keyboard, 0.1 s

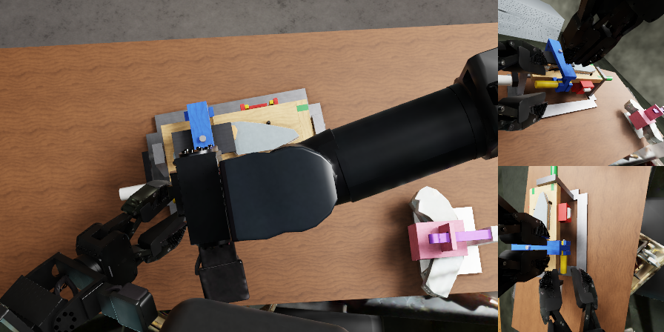R -56 851 153, -4 97 24, -98 0 -19, 8. L -109 907 126, 61 52 60, 14 68 -72, 32. Camera 1266, 0 98 20, 100 0 0

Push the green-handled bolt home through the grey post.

R> r2 z27 L> r4 s1 z17
